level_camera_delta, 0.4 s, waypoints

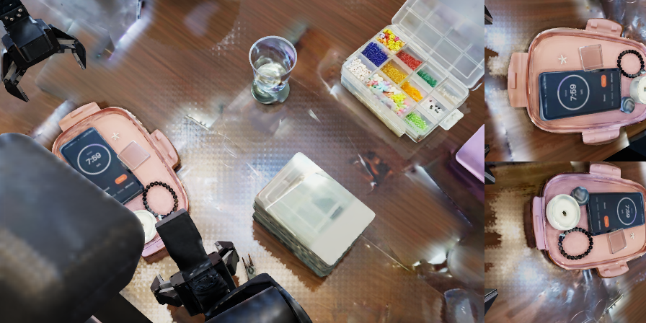R -84 957 207, -28 83 48, 86 1 50, 98. L -331 956 526, 27 88 -39, -82 0 -57, 106. Camera 1027, 0 93 37, 100 0 0

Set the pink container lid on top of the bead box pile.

R466497518491491493509 L500500500500500500501
